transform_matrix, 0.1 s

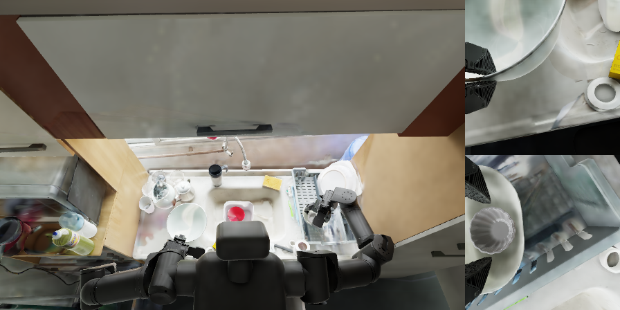R 360 -431 171, 0 0 -100, 50 87 0, 72. L 224 297 203, 36 12 -92, -91 27 -32, 5. Camera -87 10 1509, 54 1 -84, 0 -100 -1
right matrix: -0.866 0.500 0.000 0.360 0.500 0.866 -0.001 -0.431 0.000 0.000 -1.000 0.171; gripper: 0.072
left matrix: -0.213 -0.907 0.363 0.224 -0.955 0.271 0.117 0.297 -0.204 -0.322 -0.925 0.203; gripper: 0.005

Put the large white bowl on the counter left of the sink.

right matrix: -0.867 0.499 -0.001 0.360 0.499 0.867 0.003 -0.430 0.002 0.002 -1.000 0.170; gripper: 0.073
left matrix: -0.193 -0.906 0.376 0.224 -0.959 0.255 0.122 0.302 -0.207 -0.337 -0.918 0.204; gripper: 0.000
